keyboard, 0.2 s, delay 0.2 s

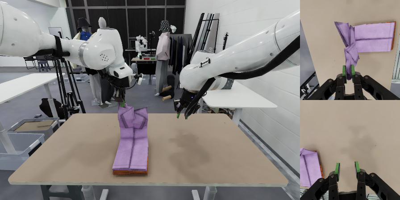R 170 396 686, -17 97 18, 98 18 -1, 36. L -141 313 678, 6 98 18, -2 18 -98, 12. Camera 563, 0 40 92, 100 1 0

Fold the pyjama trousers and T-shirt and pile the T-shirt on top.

R> x1 L> f24 s42 i5 q1 x12
